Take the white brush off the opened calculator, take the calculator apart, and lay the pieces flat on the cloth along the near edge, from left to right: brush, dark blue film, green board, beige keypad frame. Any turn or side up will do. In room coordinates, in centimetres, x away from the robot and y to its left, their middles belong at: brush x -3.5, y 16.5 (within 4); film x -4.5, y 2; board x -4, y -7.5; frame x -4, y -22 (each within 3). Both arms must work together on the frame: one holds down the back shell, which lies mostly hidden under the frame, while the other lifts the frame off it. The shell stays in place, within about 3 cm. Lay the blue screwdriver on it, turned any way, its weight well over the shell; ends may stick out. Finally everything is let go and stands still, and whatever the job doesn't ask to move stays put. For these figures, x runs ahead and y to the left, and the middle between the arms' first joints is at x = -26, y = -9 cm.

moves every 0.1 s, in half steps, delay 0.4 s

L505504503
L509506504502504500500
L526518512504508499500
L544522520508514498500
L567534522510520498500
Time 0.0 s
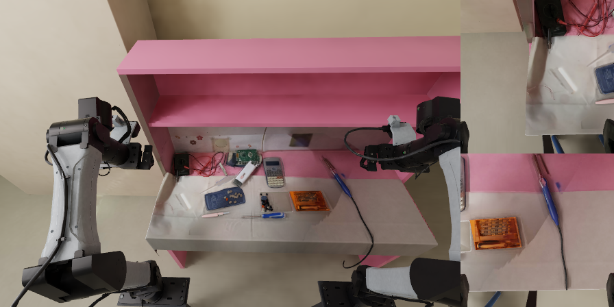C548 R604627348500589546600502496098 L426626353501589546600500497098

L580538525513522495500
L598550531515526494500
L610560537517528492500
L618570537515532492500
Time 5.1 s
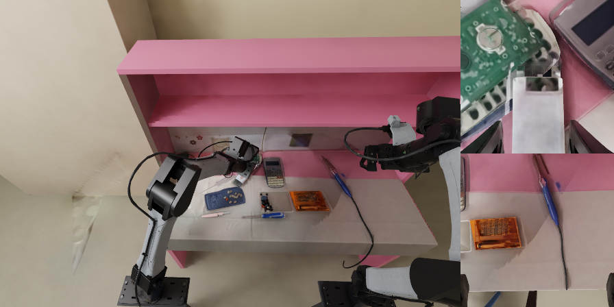C548 R604627348500589546600502496098 L515693398538578549579499439046

L494512491497500503495
L494512491497500503495
L494510493497500503495
L494510493497500503505
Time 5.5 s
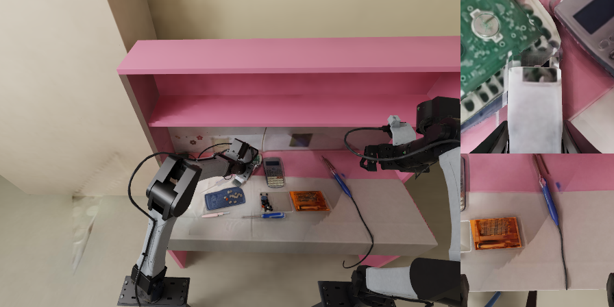C548 R604627348500589546600502496098 L514695396538579548579499439038

L494510493
L494510493
L496510493
L497508495
L497508497
L497508497
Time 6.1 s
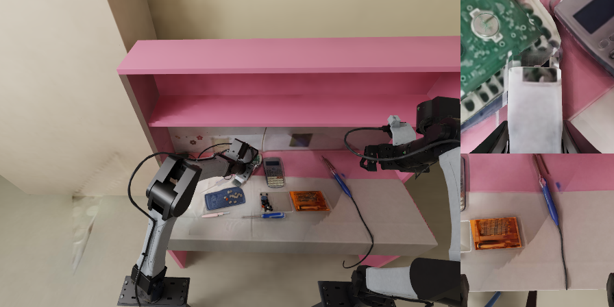C548 R604627348500589546600502496098 L514695396538579548579499439038

L497508497
L497508497
L497508497
L497506497
L497508497
L497506497
L497506497
L497506497
L500498498500500500500
L500490500
L500466502505500497500
L503442505509500494500
L501420504512500491500
L505390511521502486500
L489386499521510486500
L476384487521520486500
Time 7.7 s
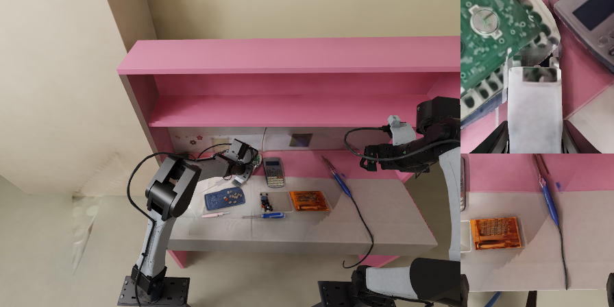C548 R604627348500589546600502496098 L513695395537580547579499439038

L451396469519530487500
L431410455516538488500
L415420441516544490500
L414420429516550490500
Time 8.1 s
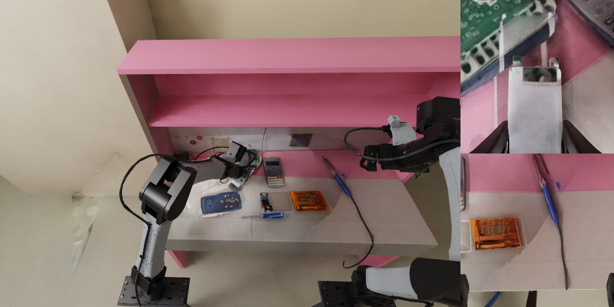C548 R604627348500589546600502496098 L509694389536582545578500437038

L417422422518556489500
L418424426519560487500
L418430428521562486500
L416434428524562488500
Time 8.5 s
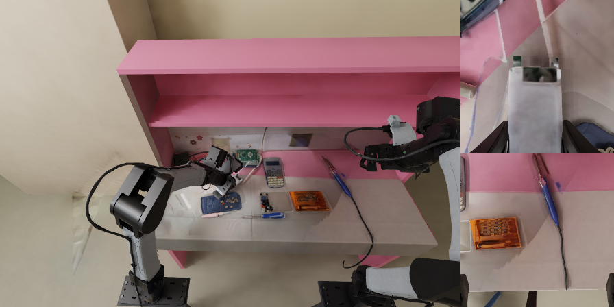C548 R604627348500589546600502496098 L496692377540584537570498428038

L417436430526564487500
L416440434530564486500
L423452449534564487500
L431464462536562489500
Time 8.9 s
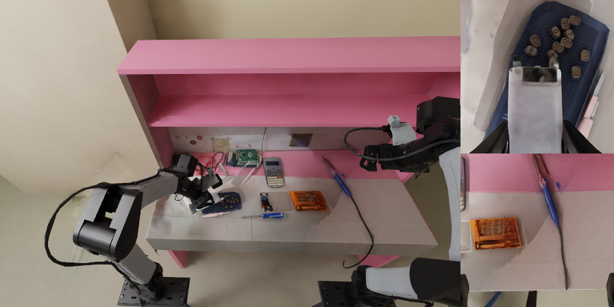C548 R604627348500589546600502496098 L476690358546587519551492415038

L454492489539548490500
L469520510539532490500
L487528522531518492500
L495526530525510492500
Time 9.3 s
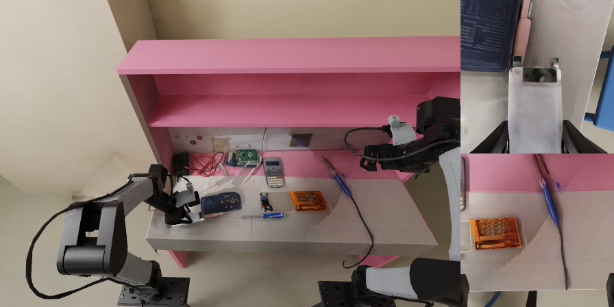C548 R604627348500589546600502496098 L457688336552586498525483405038

L498512535521504493500
L499506537519500493500
L499496537517498496500
L496494534514498497500
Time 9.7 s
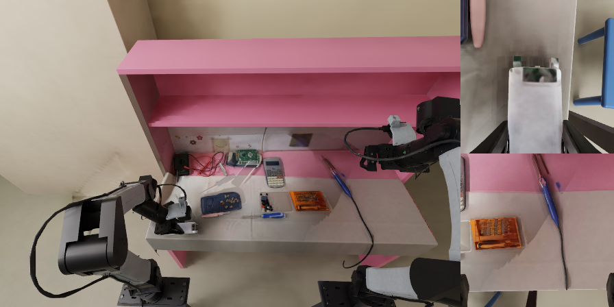C548 R604627348500589546600502496098 L452695331553585496508490401038

L494494532512498499514
L492494533513498501500
L492492533513498501496
L493484539516498500491
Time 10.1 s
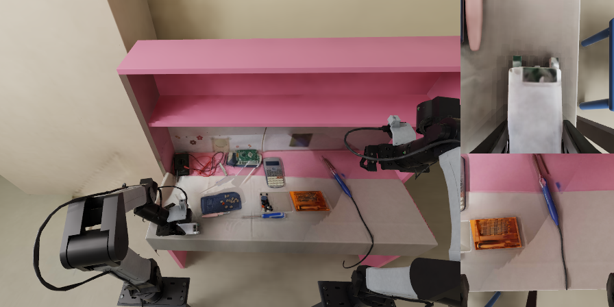C548 R604627348500589546600502496098 L453697331556583497507492400038

L494484534514498499500
L496484532512498499500
L497484528512498499500
L499486519508498498500
